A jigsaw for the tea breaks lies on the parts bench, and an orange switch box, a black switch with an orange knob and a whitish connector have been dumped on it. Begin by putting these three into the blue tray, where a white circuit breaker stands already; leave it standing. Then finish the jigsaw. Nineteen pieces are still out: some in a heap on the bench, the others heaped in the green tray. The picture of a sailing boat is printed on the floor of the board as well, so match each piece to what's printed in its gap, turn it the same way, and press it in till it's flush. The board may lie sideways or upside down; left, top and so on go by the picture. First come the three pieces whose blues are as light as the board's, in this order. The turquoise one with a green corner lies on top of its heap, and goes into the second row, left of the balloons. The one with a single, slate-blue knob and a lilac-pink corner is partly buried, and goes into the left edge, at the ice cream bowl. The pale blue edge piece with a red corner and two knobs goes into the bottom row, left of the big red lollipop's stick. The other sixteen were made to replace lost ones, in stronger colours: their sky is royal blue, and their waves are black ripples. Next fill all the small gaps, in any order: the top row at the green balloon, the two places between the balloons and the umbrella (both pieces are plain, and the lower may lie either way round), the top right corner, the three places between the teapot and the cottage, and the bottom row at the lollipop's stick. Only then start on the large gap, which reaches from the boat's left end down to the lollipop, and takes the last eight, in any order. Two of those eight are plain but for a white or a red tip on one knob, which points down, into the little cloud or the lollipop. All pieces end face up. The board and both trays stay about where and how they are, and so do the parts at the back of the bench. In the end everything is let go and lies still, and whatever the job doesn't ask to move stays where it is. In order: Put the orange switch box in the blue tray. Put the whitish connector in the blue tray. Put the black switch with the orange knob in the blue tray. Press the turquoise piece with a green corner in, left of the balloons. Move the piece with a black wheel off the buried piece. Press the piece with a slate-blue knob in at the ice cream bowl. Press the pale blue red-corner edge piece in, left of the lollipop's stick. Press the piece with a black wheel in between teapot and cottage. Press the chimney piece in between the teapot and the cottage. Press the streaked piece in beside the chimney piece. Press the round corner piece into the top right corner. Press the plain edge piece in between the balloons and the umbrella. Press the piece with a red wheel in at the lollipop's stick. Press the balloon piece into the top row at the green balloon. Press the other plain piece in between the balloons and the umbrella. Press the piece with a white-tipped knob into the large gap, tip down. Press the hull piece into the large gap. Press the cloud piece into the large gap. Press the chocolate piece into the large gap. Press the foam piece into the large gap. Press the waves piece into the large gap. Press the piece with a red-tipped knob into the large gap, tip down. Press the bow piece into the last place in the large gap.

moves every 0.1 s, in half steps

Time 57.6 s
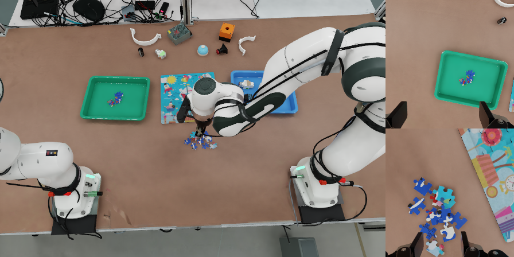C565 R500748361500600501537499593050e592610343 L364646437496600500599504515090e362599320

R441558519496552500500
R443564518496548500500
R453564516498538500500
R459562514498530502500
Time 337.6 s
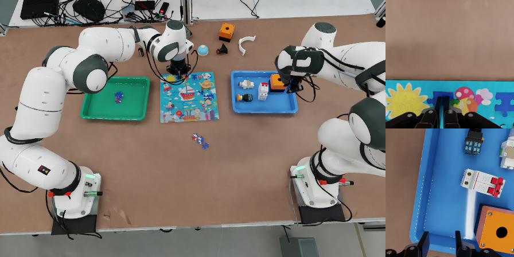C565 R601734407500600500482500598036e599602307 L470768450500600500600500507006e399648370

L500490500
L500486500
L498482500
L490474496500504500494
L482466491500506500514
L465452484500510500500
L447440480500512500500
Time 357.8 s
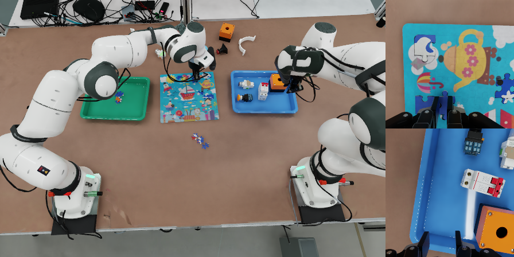C565 R601734407500600500482500598036e599602307 L493766446500600500509500400014e405661371

L492502498500500502492
L492506496
L492508496
L492510496
L492514496
L492514496
L494516496
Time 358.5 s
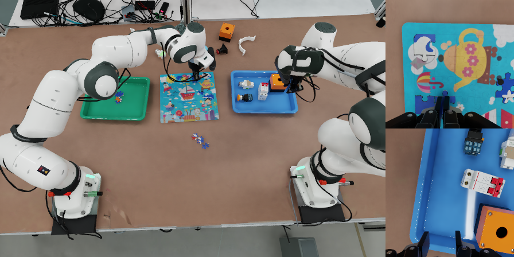C565 R601734407500600500482500598036e599602307 L492766446500600500509500400006e405661371

L494514496
L494512498
L494510498
L496510498
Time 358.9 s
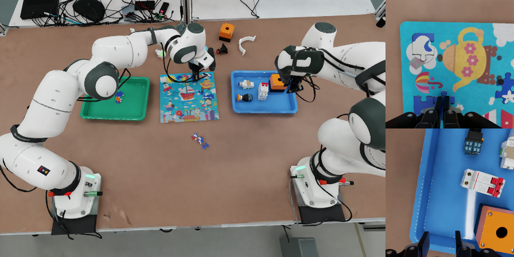C565 R601734407500600500482500598036e599602307 L492767445500600500509500400006e405661371

L496508498
L496506500
L496506500
L496506500
L496506500
L496506500
L496506500
L496506500
L496506500
L496506500
L496506500
L498506500
L500506500
L500506500500492500494
L500508500500484500514
L500508500500498500500
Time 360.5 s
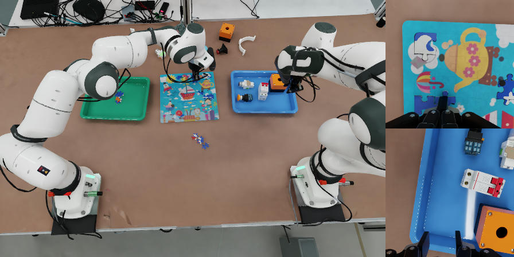C565 R601734407500600500482500598036e599602307 L492767446500600500512500401008e405662371

L500510498498516500500
L500510494498512500491
L500510492498500500486
L500508492498496500486
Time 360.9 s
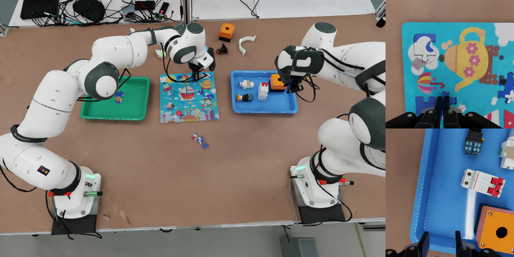C565 R601734407500600500482500598036e599602307 L492767446500600501508501400006e405661371

L500506494
L500506494
L500504494
L500506494
L500506494
L500506494
L500504494
L500506494
L500504494
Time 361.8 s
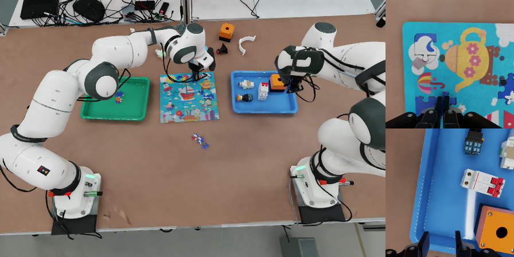C565 R601734407500600500482500598036e599602307 L492767446500600501509501400006e405661371

L500504494
L500504494
L500504494
L500504494
L500504494
L500498496
L500490500
L500484500
L500478498
L500468496
L500460496
L500454494
L500450494
L500450494
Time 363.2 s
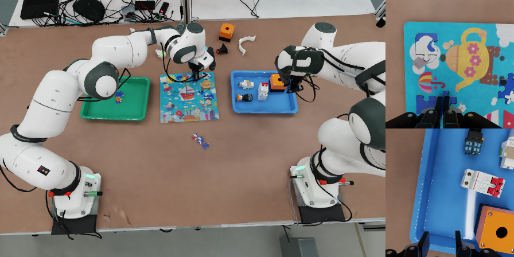C565 R601734407500600500482500598036e599602307 L492767446500600501510501400006e405661371

L500452494
L500456492496500500529
L500460492496500500529
L500464492496500500528
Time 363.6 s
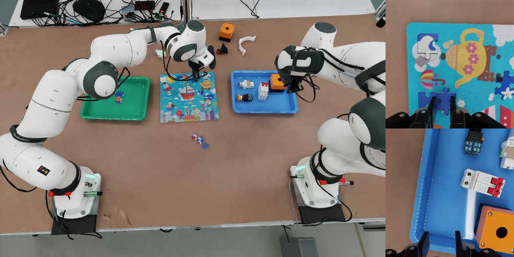C565 R601734407500600500482500598036e599602307 L492763446499600501510501400027e405660370

L500476494498500500514
L500488496
L500502496
L500508498
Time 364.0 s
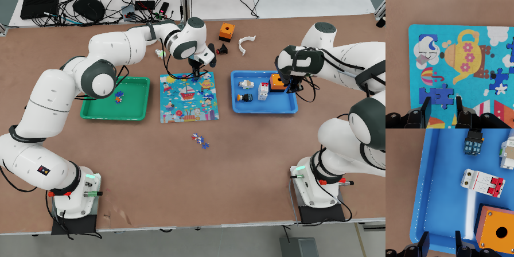C565 R601734407500600500482500598036e599602307 L492760445499600500510500400035e405657370

L500508500
L502504502
L504502504
L506502504
L506502504
L506502504
L506502504
L506502504
L506502504
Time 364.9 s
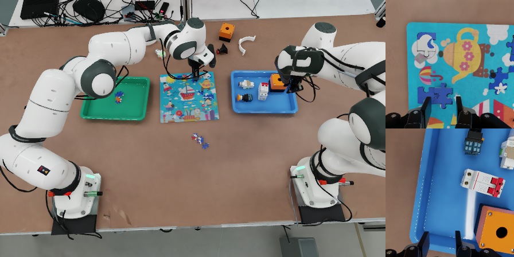C565 R601734407500600500482500598036e599602307 L492761445499600500510500400035e405657370

L504502504
L504502502
L504502502
L504502502
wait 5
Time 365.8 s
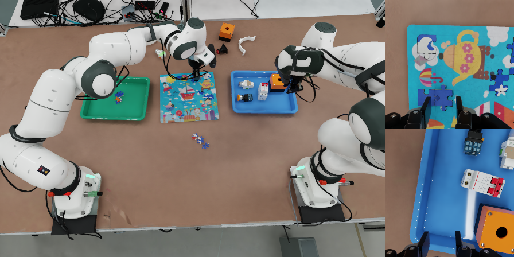C565 R601734407500600500482500598036e599602307 L492761445500600500510500400035e405658370

hold
hold
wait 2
L496500500498496500500
L496500500498494500500
